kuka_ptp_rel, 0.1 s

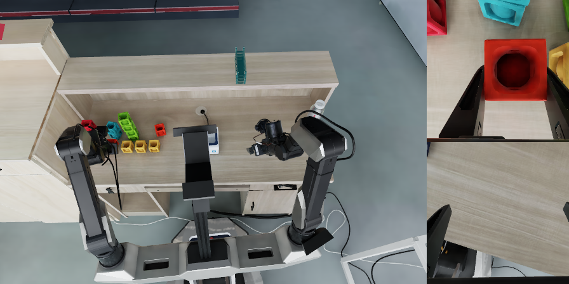R joints 14 95 -26 -30 -2 -1, 326 -256 140, 54 18 -82, 22 -97 -6, 106. L joints 13 128 -50 -42 -13 10, 457 408 43, 64 -5 -76, -8 -100 0, 44. Camera -190 -30 1108, 50 -3 -87, -10 -99 -2

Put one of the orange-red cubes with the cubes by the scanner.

L: PTP_REL {A1 0.05, A2 0.46, A3 -0.22, A4 -0.06, A5 -0.04, A6 0.03}
L: GRIP(29.7)
